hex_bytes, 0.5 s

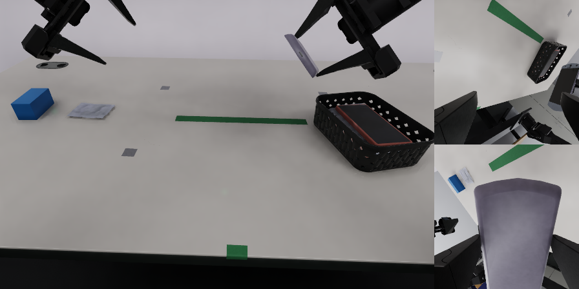R 153 132 433, -79 61 -6, 56 67 -48, 69. L -165 116 445, 75 65 -6, 61 -66 45, 79. Camera 302, 0 59 81, 100 -1 0

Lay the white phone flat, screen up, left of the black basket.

6F9689920BD97EEA7E45F5B8A2C9A057D653654002
